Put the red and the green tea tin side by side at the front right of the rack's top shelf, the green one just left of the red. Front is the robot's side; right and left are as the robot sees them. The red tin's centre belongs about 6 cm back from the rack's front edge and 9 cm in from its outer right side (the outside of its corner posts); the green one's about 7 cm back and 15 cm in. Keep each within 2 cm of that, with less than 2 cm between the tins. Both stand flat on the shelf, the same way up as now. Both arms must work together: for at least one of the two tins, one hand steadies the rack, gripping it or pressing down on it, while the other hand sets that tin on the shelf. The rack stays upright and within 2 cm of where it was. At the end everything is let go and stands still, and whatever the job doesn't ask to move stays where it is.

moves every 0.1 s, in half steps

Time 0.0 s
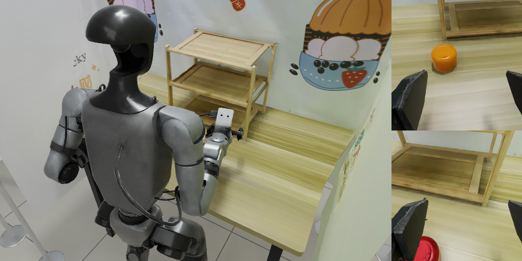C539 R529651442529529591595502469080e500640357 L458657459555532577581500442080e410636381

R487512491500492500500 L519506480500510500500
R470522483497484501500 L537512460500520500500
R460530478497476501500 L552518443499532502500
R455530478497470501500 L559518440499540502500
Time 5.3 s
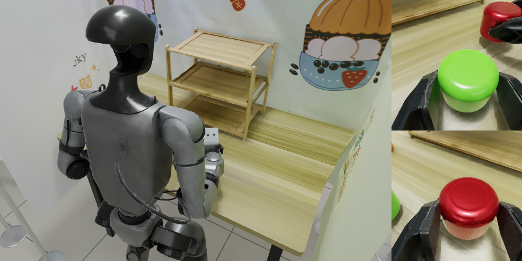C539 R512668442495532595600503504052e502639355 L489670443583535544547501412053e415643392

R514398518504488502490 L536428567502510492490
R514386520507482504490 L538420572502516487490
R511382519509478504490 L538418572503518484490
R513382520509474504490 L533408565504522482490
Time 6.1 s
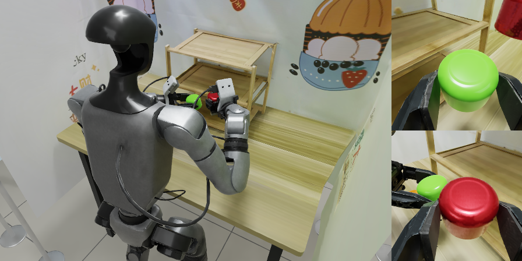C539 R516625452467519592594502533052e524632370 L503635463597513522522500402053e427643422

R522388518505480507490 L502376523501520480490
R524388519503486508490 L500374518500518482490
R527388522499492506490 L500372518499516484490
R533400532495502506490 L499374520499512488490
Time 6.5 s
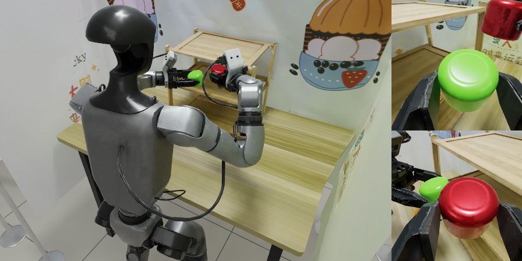C539 R519604457458515589591501542052e533621383 L505613466599503510510500401053e433636435

R541410540489510504490 L499378524497508492490
R547442550486520502490 L504402538496496505490
R550468556482528500490 L509422549494486513490
R548486548484528501490 L508448548493484514490
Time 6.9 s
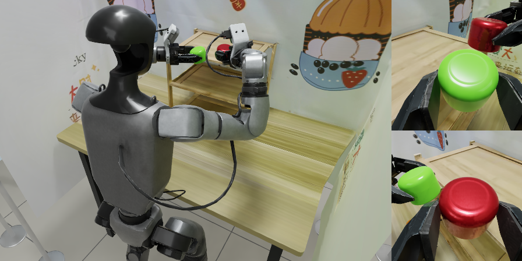C539 R524593466466522592594503534052e535608394 L508596471599506511511501401052e440623446

R552500552484530501490 L508470555491478518490
R553508555485530499490 L510482561493474523490
R542508545487524498490 L506486552495478520490
R538510536492520498490 L505494549494478517490
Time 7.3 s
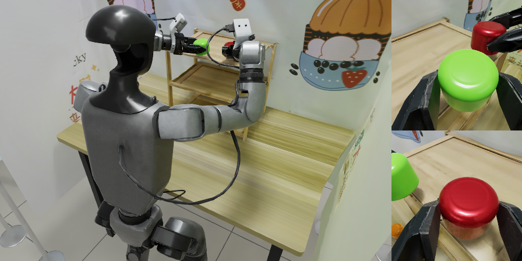C539 R531595474479530593598505521052e534603399 L510594478596518520521499402052e443613450

R533512532496516500490 L508496548495478515490
R530508530498514499490 L508492546495478515490
R522498520500510500490 L504492533497486510490
R514494512503506499490 L502492528497488505490
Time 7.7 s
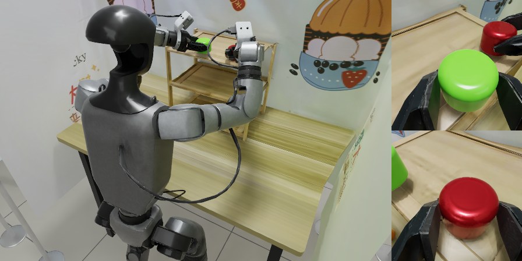C539 R535600479486535593599505513052e532602402 L511596485591530530532499405052e446607450

R510492507 L501488525498490504490
R509492504506502501490 L501480525501490503490
R510496503 L502482523501492503490
R507494504 L502482523499492502490
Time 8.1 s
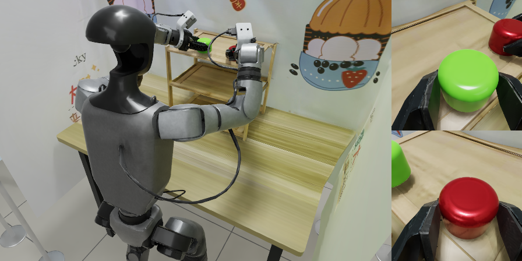C539 R535601480486533593599504513052e532603402 L512598489587535534536499407052e448604451

R508496502 L503480521500492500490
R508500502e505496494 L504480520500492500490
R509500500 L500480513e496478503
R505500498 L498478508e494482504
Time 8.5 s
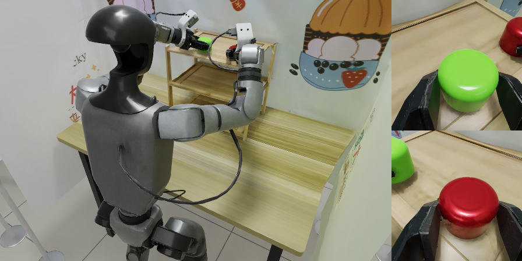C539 R536601481487532594599503513052e532603401 L512599492584538538541499409052e448602451

R506500496 L500476500
R506498496 L500474500503502495490
R506498496 L499472502503500495490
R506498496 L497470501503500495490
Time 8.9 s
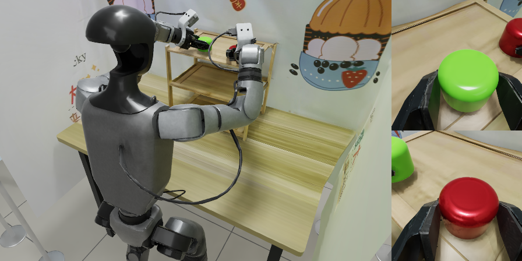C539 R536601481487532594599503513052e532603401 L512597492585537538541500409052e448601451

R506498496 L499478502
R505498498 L497488501
R504500497 L497494501
R503500499 L500496500
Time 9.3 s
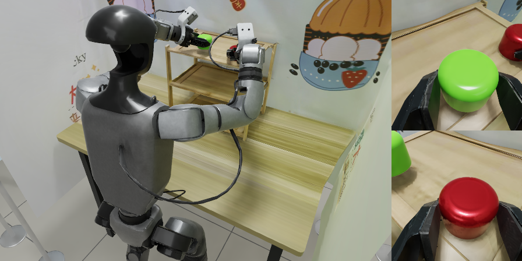C539 R536600481487532594599504512052e532603401 L512596493585536538541499409052e448600451

hold
hold
hold
R500500500500500500517
R500500500500500500517
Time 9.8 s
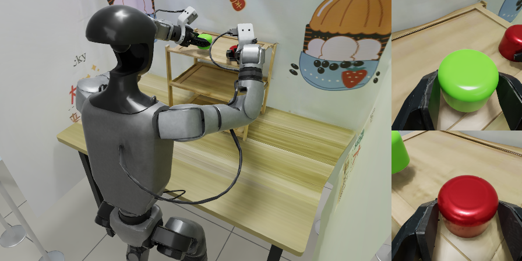C539 R536601480487534593599505512061e532603401 L512595493585536538541499409052e448600451

R500496500501500498511
R499490502
R498492504
R496492503
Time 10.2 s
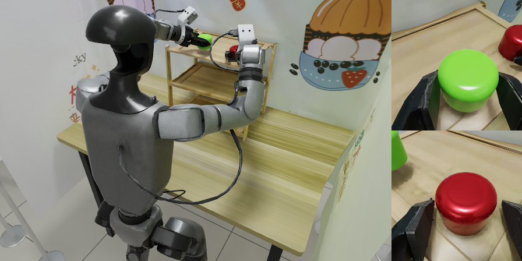C539 R537602480488534593599505511067e533603401 L512595493585536538541499409053e448600451

R496492503
R500486478502498501509
R504476455502498501509
R504474437514504503505
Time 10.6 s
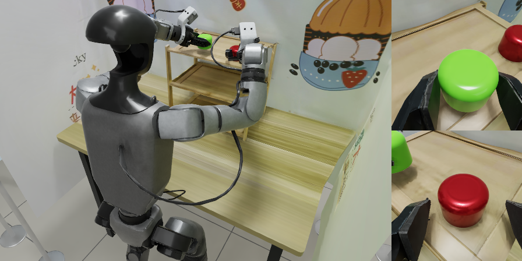C539 R538599476488532594599504511075e534604398 L512595493585536538541499409053e448600451

R504478433527508504500
R502478436537512502500 L509502500
R503472444542516501500 L519504498500498500490
R505480445540520500490 L524506501
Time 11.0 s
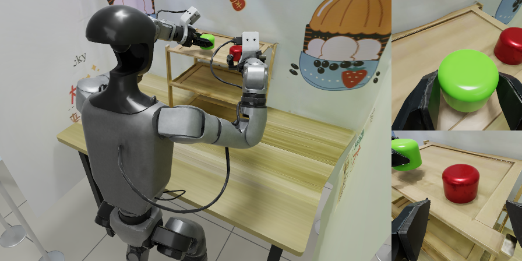C539 R539597465496513599600504503074e533617390 L515595491586536536539499408053e449600450

R508484444539524497490 L523508503500494500490
R512500439529532494484 L524508505500492500490
R514512435522536495488 L528508502500492500490
R522536446508540497483 L528510507500492500490
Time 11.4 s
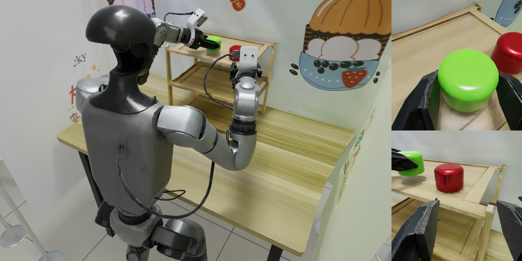C539 R541599455515497599599504485053e526629383 L520597491585535539542499409053e453600448

R527552460498540499488 L528508507500492500490
R520542478496526500494 L517506506500494500490
R516540503490520502488 L510504507
R519538520487518505489 L505504507501496503490
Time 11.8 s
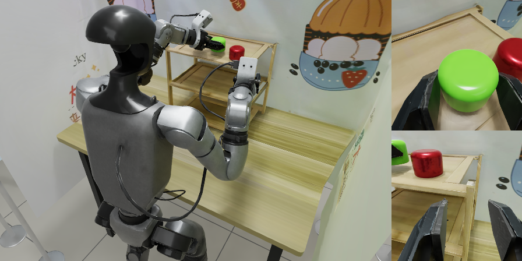C539 R545604452532498595595503468037e522634380 L524597491584535541544499410053e456599447

R519546525484516505495e497500510 L507504504
R517546520484514505500e500500504 L505504503
R511536519487508505500 L505504503
R506526519490504506500 L505504503500496500490
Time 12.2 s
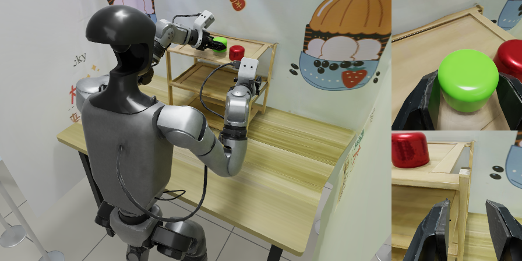C539 R548609456539505592592503461035e522633383 L525598491584536542545499411053e457599447

R505522518491500505500 L504504502
R505522516491500505500 L504502502
R504522515489500504500 L503502504
R505518513490500502500 L503504504
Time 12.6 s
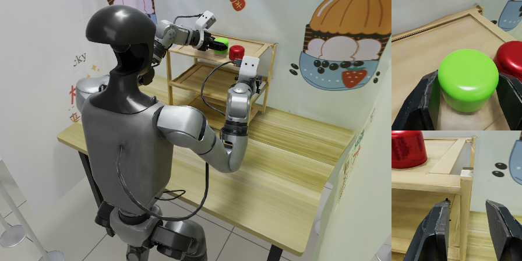C539 R549611459539509592592505461035e522632385 L526598491583536542546499411053e458599446

R505520513490500502500 L504502502
R504518506493500501500
R501514503493500501500
R500510500
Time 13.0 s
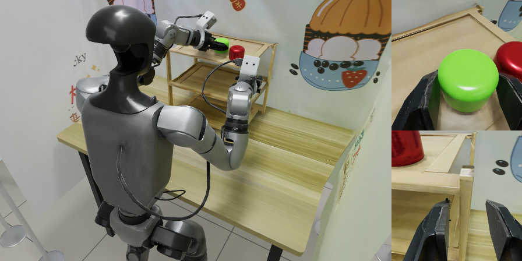C539 R550612460539511591592504460035e523631386 L527598491583536542546499411053e458598446

R498512499
R498512499
R498510499
R498510499
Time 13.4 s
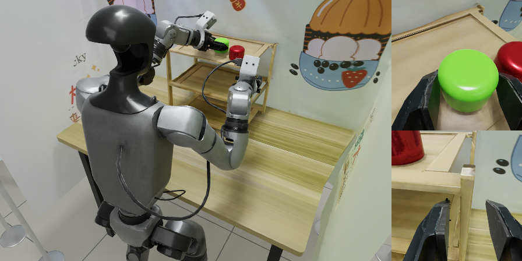C539 R550612460539512591592504460035e523631386 L527598491583536543546499411053e458598446

R498508499
R500506500
hold
hold
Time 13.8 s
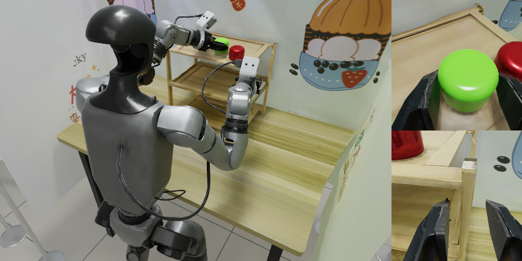C539 R549613460539513591592503460035e523631386 L527598491583536543546499411053e458598446

hold
hold
R499498502503500499487
R497498501503500499487
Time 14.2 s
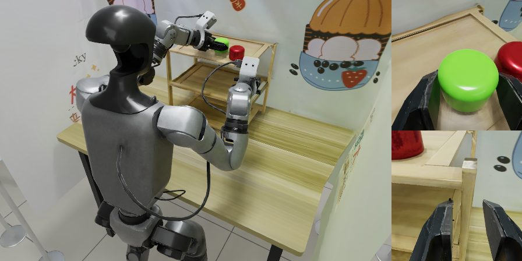C539 R549613460539513591592503460026e523631386 L527598491583536543546499411053e458598446

R497498501500502500472
R497498501500500500478
R497500501500500500490
R497498501500498500490
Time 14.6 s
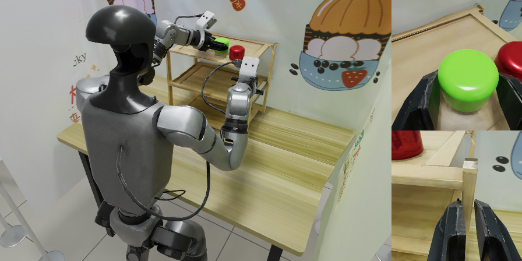C539 R550613460540513591591503460012e523631386 L527598491583536543546499411053e458599446

R498498499500500500490
L500506500
L498512499
L498514499
L498514499
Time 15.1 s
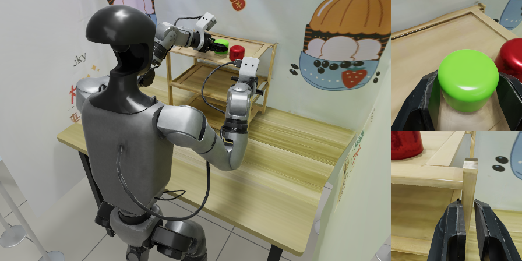C539 R550613460540513591591503459012e523631386 L526600491583535543546499411053e458600446

L499516497
L501512498
L501508498
L500506500
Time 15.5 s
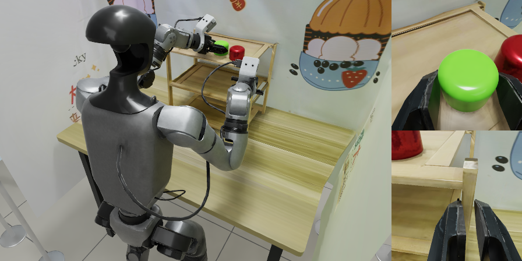C539 R550613459540513591591503459012e523631386 L526601491583535543546499411053e458601446

L500506500
L500506500
L498506499
L498506499
L498504499
L500504500
L500504500
L500504500
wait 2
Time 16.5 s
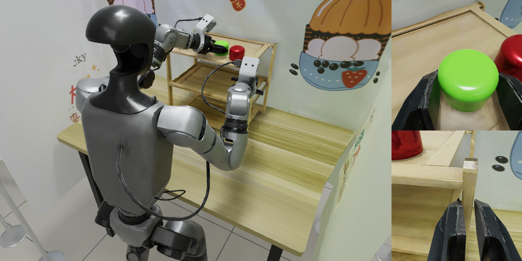C539 R550613459540513591591503459012e523631386 L527601491583535543546500411053e458601446

L500504500499500502514
L500502500499500502508
hold
L500492500
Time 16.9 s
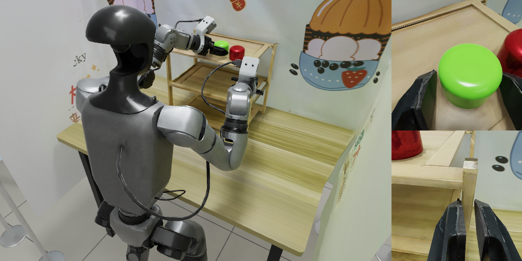C539 R550613459540513591591503459012e523631386 L526602491582537543546499411060e458601446

L500492500
L500492500
L500492500
L482486491
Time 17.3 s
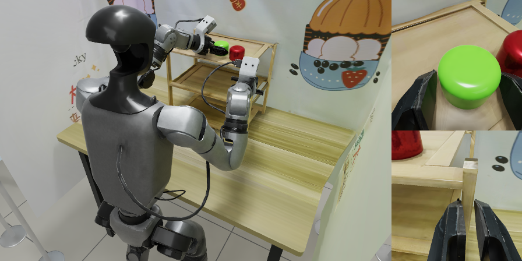C539 R550613459540513591591503459012e523631386 L526602491583537543546499411060e458601446

L464480482
L449468473504508491500
L444462468505516485500
L458466473504516487500
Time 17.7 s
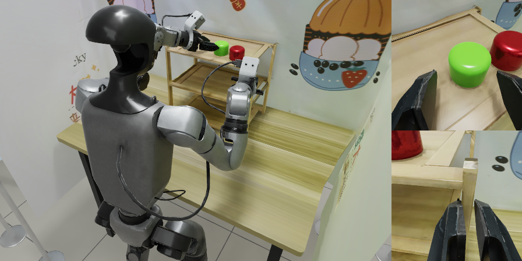C539 R550613459540513591591503459012e523631386 L517595488586530541543501410060e452605448

R499500502500500500518 L469460472503518486520
R500500500500500500518 L469456476503520484520
R492496480500500500540 L478472487501512489510
R485494463500500500540 L490490493498506495500
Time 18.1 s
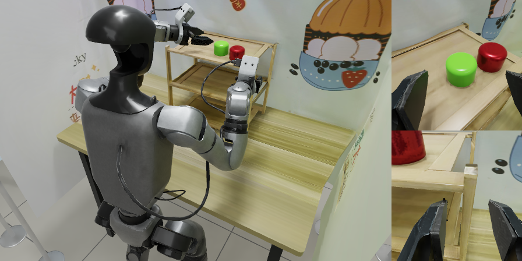C539 R549611458540511591591503460049e522631386 L513588485591522535535501406079e448605450

R482496460497500501539 L500504496
R487494467497500501521 L498504499
R490492475496500503508 L499506502
R494492481 L500508500
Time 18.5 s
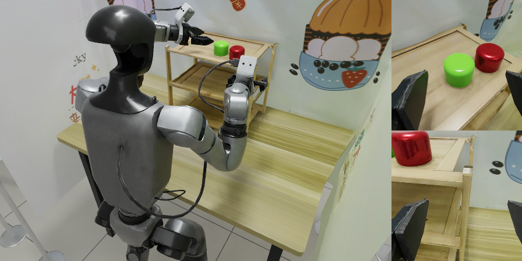C539 R546608453539510591592504460079e522632386 L513588484592522534534501406079e448605450

R494494486e513490495 L499506502e489500504
R495500487e517490488 L500506500e487498505
R491500491
R495500491 L503502499
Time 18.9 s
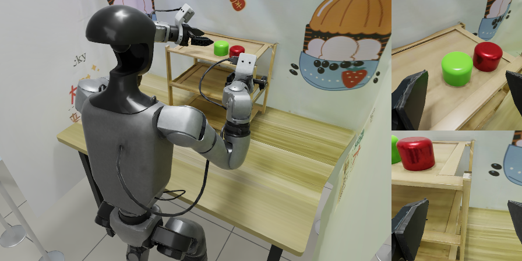C539 R545606451539510591592504460079e524630386 L513588483592522532533499406079e447605451

R496498489
R496504494e510494494
R497510496e510498485
R497512501
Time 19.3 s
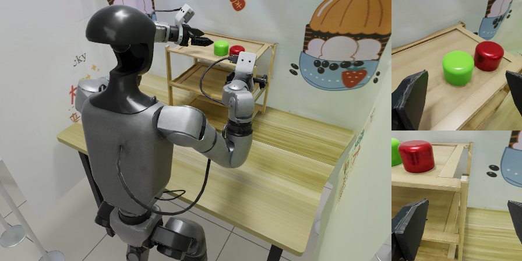C539 R545604449540510591592503460079e525629386 L513589484592522533534499406079e447605451

R498512504
R502512501
R503512499
R503508499
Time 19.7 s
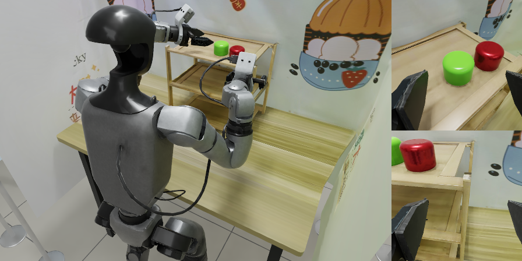C539 R545605450539511591592504460079e525629386 L513589484592522533534499406079e446605451

R503506499
R502504501
R500502500
hold
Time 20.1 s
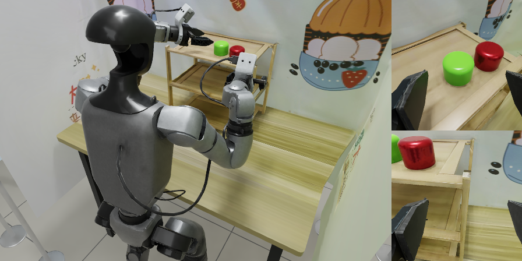C539 R545605450539512591592504460079e525629386 L513589484592522533534499406079e446605451

hold
hold
hold
hold
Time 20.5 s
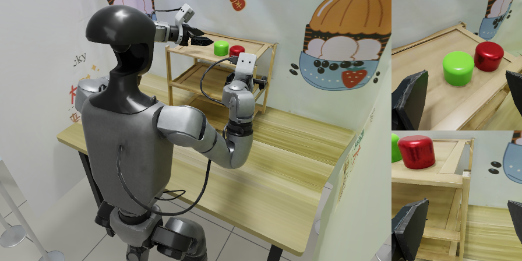C539 R545606449539512591592504460079e525629386 L513589484592522533534499406079e446605451

hold
hold
hold
hold
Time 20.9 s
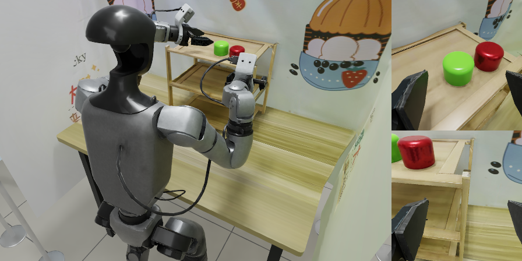C539 R545606449539512591592504460079e525629386 L513589484592522533534499406079e446605451

hold
hold
hold
hold
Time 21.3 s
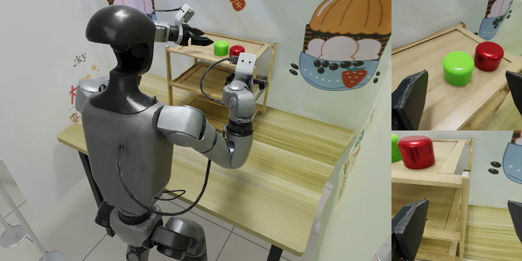C539 R545606449539512591592504460079e525629386 L513589484592522533534499406079e446605451

done
